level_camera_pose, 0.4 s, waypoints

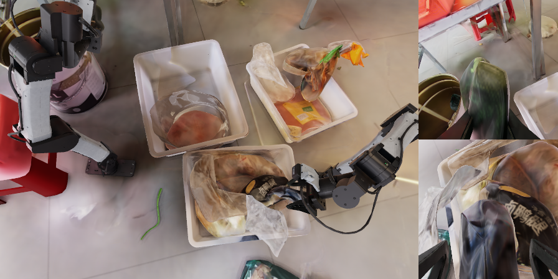R 258 767 147, -73 68 -5, 22 30 93, 78. L -327 506 562, -7 36 93, 95 32 -5, 22. Camera 1020, 1 92 40, 100 -1 0
R565692287427568495522530593078 L418627391493536593595532495022

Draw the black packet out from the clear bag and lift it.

R565692287426568495523531592078 L409621396474530592593535515000
